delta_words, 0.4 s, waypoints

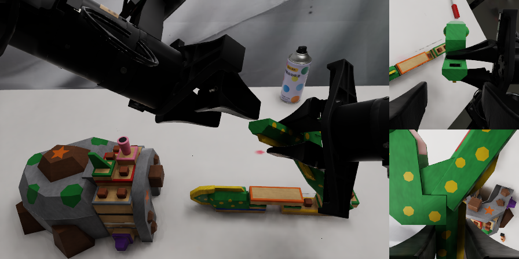R 100 237 230, -58 63 53, -22 50 -84, 24. L 26 176 219, 76 63 16, 61 -60 -51, 53. Camera 471, -3 68 73, 100 5 0

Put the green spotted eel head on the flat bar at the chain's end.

R left 2 up 9 near 3 tipaway 1 cw 1 tipleft 2 close 12 L right 7 up 3 away 3 tipaway 1 tipright 1 close 1
